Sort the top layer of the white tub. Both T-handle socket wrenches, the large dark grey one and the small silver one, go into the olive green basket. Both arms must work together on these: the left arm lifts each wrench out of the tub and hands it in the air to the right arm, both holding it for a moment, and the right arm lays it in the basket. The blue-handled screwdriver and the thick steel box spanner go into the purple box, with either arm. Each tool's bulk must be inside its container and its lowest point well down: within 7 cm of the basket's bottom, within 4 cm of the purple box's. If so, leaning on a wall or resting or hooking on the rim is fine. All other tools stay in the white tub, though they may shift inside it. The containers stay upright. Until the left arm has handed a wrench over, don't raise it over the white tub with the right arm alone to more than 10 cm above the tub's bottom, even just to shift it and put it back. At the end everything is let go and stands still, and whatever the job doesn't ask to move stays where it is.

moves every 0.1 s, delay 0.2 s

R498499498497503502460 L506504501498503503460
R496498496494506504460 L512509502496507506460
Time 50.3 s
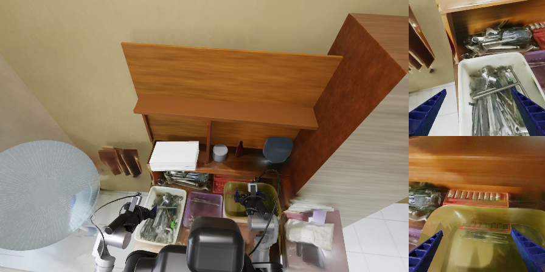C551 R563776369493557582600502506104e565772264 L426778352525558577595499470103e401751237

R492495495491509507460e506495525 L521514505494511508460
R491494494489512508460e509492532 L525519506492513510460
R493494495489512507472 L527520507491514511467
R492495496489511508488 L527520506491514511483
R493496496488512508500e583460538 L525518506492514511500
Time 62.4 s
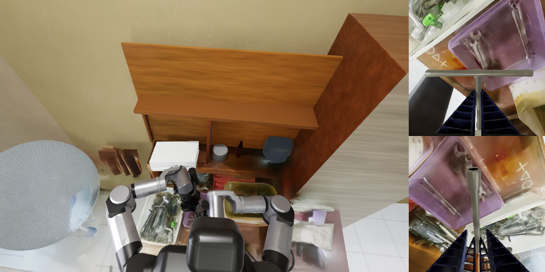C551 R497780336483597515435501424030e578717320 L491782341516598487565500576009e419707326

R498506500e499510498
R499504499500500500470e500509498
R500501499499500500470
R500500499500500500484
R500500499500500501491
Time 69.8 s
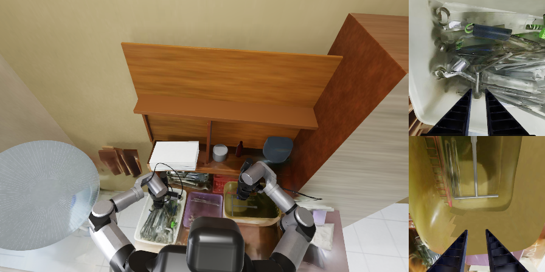C551 R551785363492600500493500400029e597719310 L438809360501600500499500400022e401717313

R493490500
R494492500e500488502
R496493500e501487502
R499494501
R497495500
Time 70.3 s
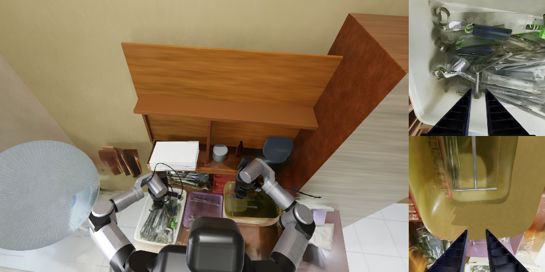C551 R548780363491600500494500400029e596715311 L438809360501600500499500400022e401717313

R497495500
R497494499
R497496499
R498498500
Re501494500
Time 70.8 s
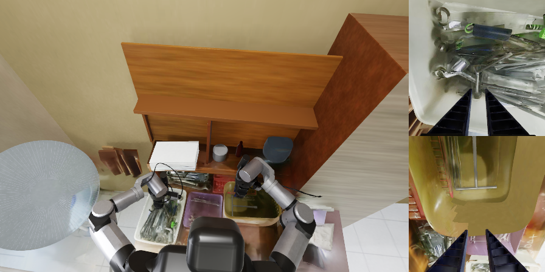C551 R547778363492600501493500400029e596713312 L438809360501600500499500400022e401717313

Re502494500
R501499501
hold
hold
hold
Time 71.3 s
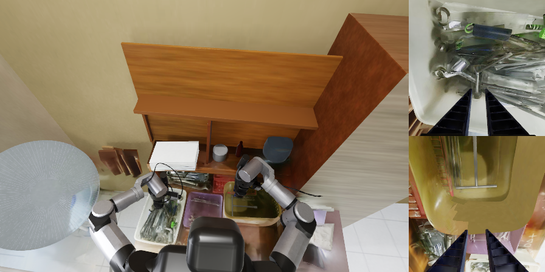C551 R546778364492600501494500400029e596712312 L438809360501600500499500400022e400717313

L500501496501496500514
L499501491501491500514
L499501486502487500508
L499501485504484500500
L500501485504484500500
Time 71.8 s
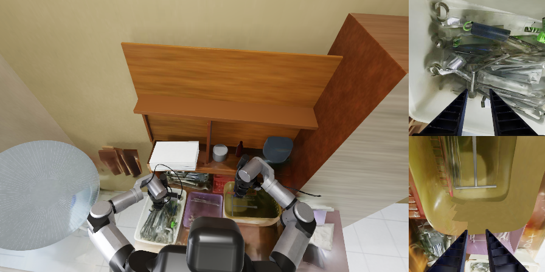C551 R546778363492600500494500400029e596712312 L438809357500600501509501400036e399717312

L501501486503484500500
L501501488504483500500
L501500490504483500500
L501500491503484500500
L500500493503484500500
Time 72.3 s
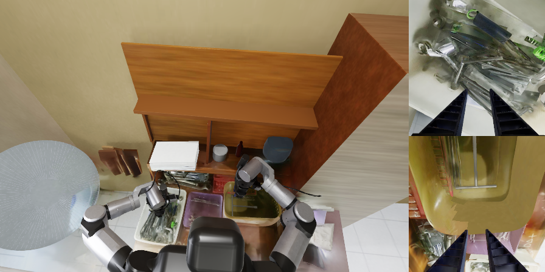C551 R546778363492600500494500400029e596712312 L437810350498600508541508409036e394716307

L500500494504483500500
L500500495504483500500e497508494
L500500495503484500500e498509494
L502500495503483500500
L502500497504483500500
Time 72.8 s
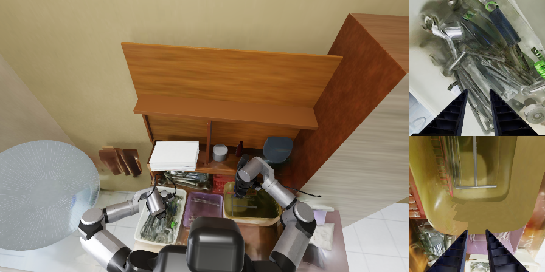C551 R546778363492600500494500400029e596712312 L436810346494599513568513428036e393718304

L502500497504484500500
L501500497503484500500
L502500497503483500500
L501500497504483500500
L501500497504484500500
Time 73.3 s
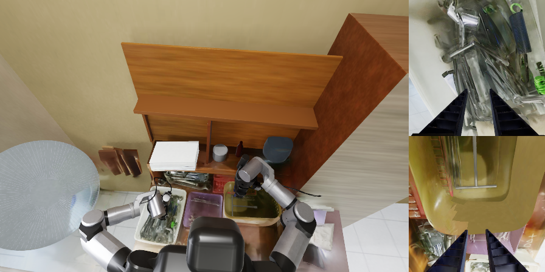C551 R546778363492600500494500400029e596712312 L436810344489598516588517455036e392720303

L501500497503486500500
L502500497502489499500
L502500499501495499500
hold
hold
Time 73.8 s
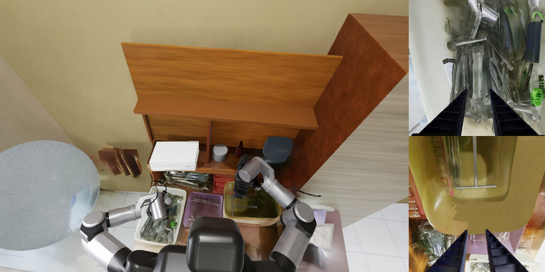C551 R546778363492600500494500400029e596712312 L436810342485597518596519479036e393723303

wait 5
L499502500
L499504500500499500500
L498506500
L498506500500498500500
L498505500
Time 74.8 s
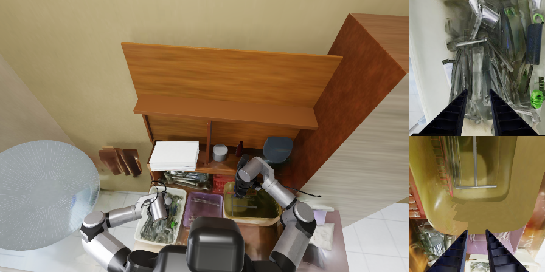C551 R546778363492600500494500400029e596712312 L436811342485597518596519480036e393723303

L499505500
L499506500
L499507499
L499506500
L499506500
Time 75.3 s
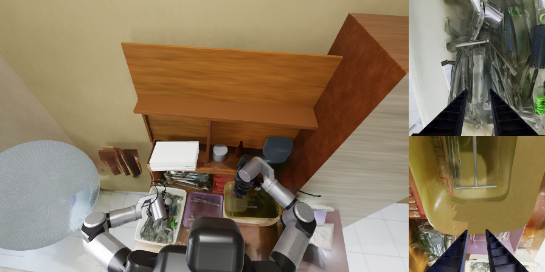C551 R546778363492600500494500400029e596712312 L435813343485597518597519482036e393724303

L499506500
L499506500
L499506500
L499506500
L499506500
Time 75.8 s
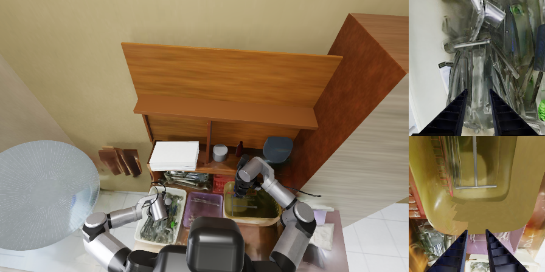C551 R546778363492600500494500400029e596712312 L435816343485597518597519482036e394726303

L499506500
L499506500
L499506500
L499506500
L499506500
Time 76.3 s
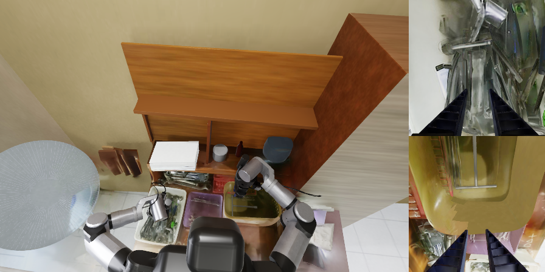C551 R546778363492600500494500400029e596712312 L434819344485597518597519482036e394727302

L499507499
L500500500
L500500500500500500500
hold
hold
